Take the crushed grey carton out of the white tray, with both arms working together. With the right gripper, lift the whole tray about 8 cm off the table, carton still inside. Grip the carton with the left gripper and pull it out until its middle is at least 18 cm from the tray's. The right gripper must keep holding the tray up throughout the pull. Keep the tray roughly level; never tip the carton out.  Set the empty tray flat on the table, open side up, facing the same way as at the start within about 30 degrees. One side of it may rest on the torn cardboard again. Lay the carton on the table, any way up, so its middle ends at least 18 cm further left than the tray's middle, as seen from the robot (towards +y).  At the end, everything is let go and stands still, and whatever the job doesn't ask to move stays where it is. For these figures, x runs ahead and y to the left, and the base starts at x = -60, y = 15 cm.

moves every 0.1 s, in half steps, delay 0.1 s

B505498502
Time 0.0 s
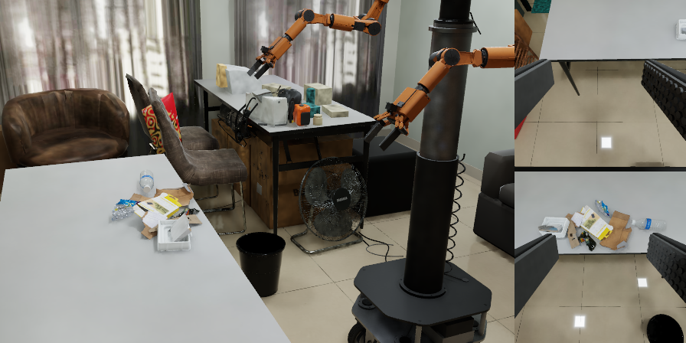C520 R494602792432568473465502593072e620558847 L580618618434570473465503594072e710561662 E500552

R501496492 B509497504
R502496490 B514495505
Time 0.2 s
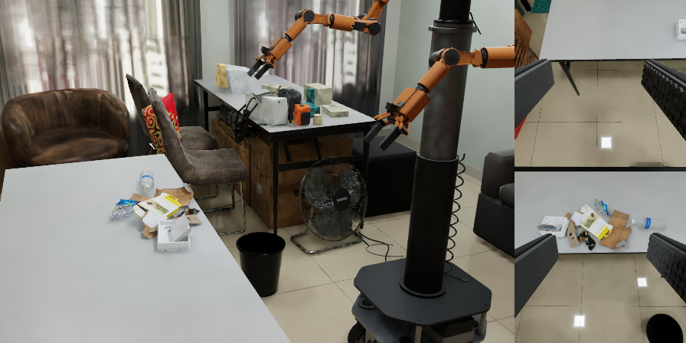C520 R494602792432568473464502593072e620558847 L580618617434570473465503594072e710561662 E500552

R500498494 B517493505
B519492506
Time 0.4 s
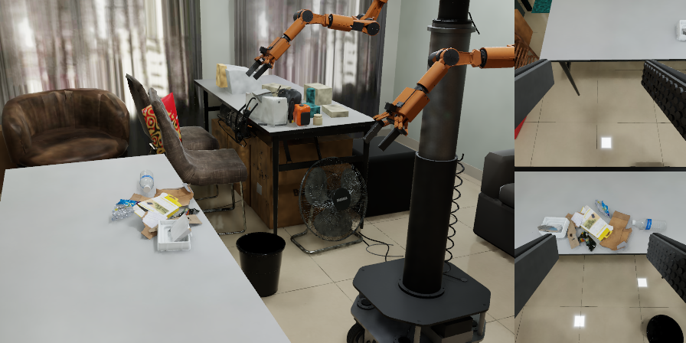C520 R492602791432568472464502593072e618558846 L579618617434570472464503593072e708561662 E500552

B519492506
B519492506
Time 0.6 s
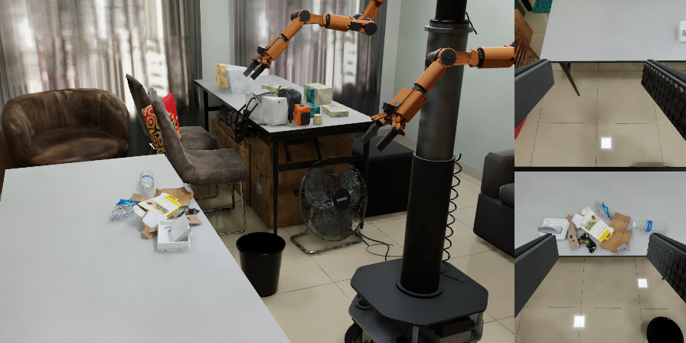C520 R489602790432568472463502593072e615558846 L577618616434570472464503593072e706561662 E500552

B519492506
B519492506
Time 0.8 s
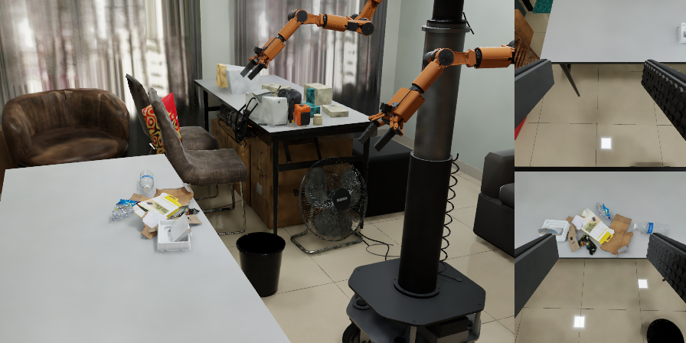C520 R486602789433568471463502593072e611558846 L576618616434570472463503593072e704561662 E500552

B519492506
B519492506
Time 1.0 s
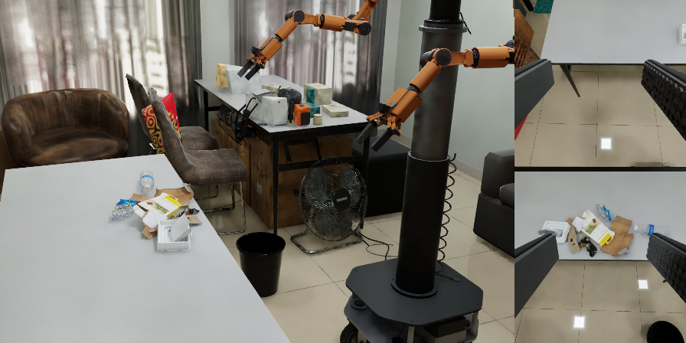C520 R484602788433568471462502593072e608558845 L574618615435570471463503593072e702561663 E500552

B518492507
B518492507
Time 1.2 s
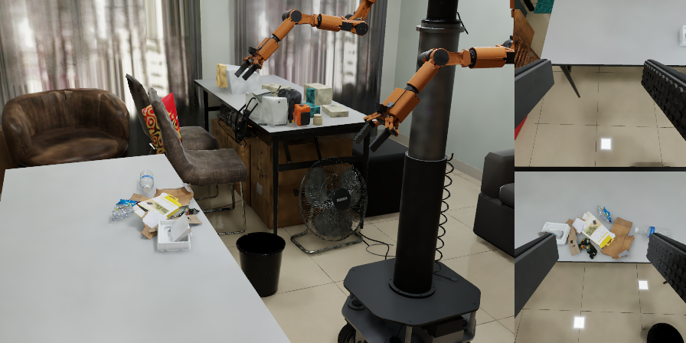C520 R481602787433568471462502592072e605558845 L572618615435570471462503593072e701561663 E500552

B518493507
B519493507
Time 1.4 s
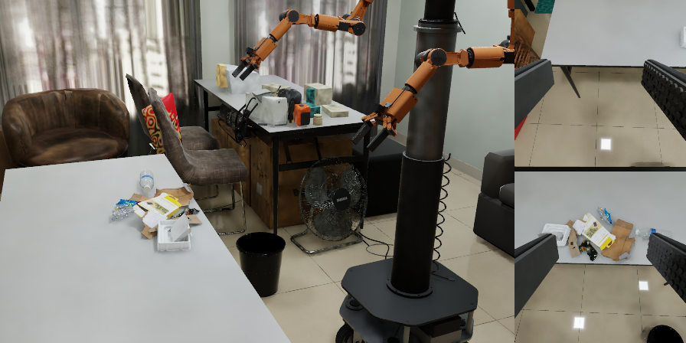C520 R478602785433568470461502592072e602558845 L571618614435570470462503592072e699561663 E500552

B519493506
B519492506
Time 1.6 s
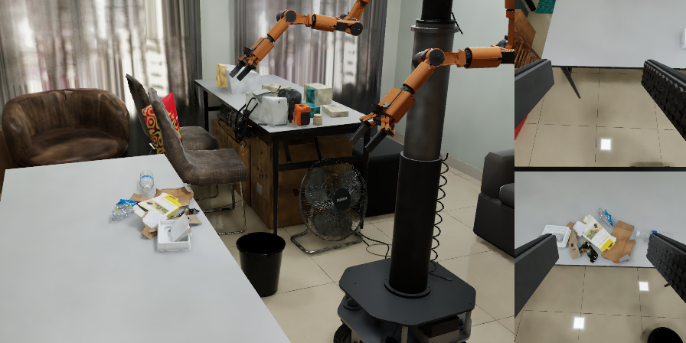C520 R476602784433568470461502592072e600558844 L569618613435570470461503592072e697561663 E500552

B519492506
B519492506
